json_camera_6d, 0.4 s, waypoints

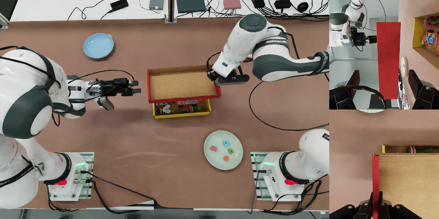R 251 -135 819, 0 34 94, -100 7 -2, 10. L -122 -107 812, 100 -5 -1, 3 31 95, 78. Camera 938, -2 -33 -94
{"right": {"position": [0.251, -0.135, 0.819], "rotation": [0.070, 0.939, -0.336, -0.998, 0.067, -0.023], "gripper": 0.010}, "left": {"position": [-0.122, -0.107, 0.812], "rotation": [0.049, 0.948, -0.314, 0.027, 0.313, 0.949], "gripper": 0.078}}

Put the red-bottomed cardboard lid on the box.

{"right": {"position": [0.249, -0.137, 0.814], "rotation": [0.076, 0.939, -0.335, -0.997, 0.066, -0.041], "gripper": 0.000}, "left": {"position": [-0.117, -0.106, 0.816], "rotation": [0.074, 0.941, -0.329, 0.029, 0.328, 0.944], "gripper": 0.078}}
